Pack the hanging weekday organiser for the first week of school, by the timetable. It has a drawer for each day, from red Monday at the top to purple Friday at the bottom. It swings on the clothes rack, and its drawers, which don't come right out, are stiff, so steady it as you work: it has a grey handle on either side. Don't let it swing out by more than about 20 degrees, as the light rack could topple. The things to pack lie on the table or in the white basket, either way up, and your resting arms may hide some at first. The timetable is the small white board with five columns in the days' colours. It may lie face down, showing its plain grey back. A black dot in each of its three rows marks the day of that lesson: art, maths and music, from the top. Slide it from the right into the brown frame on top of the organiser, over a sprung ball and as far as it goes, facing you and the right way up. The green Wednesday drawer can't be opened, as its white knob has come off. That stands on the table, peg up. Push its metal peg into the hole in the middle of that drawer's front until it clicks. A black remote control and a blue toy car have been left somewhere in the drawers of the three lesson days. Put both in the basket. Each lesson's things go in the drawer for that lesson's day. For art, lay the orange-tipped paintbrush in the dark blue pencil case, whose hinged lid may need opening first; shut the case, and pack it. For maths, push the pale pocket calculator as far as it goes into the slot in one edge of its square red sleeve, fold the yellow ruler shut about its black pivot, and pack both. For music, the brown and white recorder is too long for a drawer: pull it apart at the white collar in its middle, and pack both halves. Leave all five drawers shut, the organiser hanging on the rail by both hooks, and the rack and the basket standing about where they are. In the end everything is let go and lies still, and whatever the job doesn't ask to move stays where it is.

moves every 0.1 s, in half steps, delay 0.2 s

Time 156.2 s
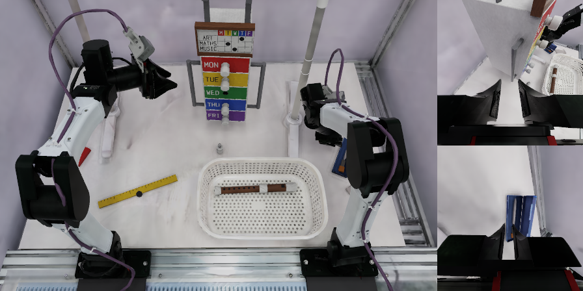C559 R592724387561574529579449466016 L467665403586520547548500412038

R512448488508494467540
R521464485506496471540
R530476487505498476540
R531480489505498476521
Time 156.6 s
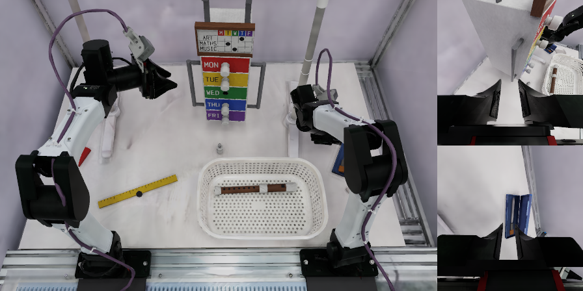C559 R590720386566568533575443468040 L467665403586520547548500412038

R530480492506498478517
R527476495507498480507
R523470500506500483500
R522466501507500484500
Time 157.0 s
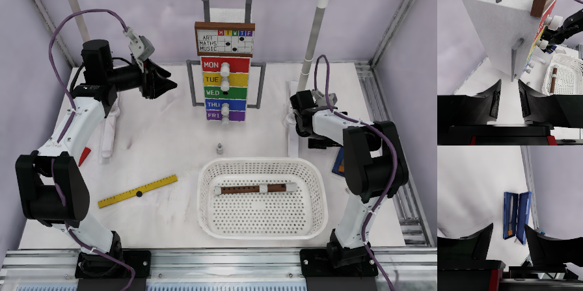C559 R591722384568565534574440469075 L467665403586520547548500412038

R521466499507500484500
R521466499507500484500
R521466499505500485500
R518470499504502486500
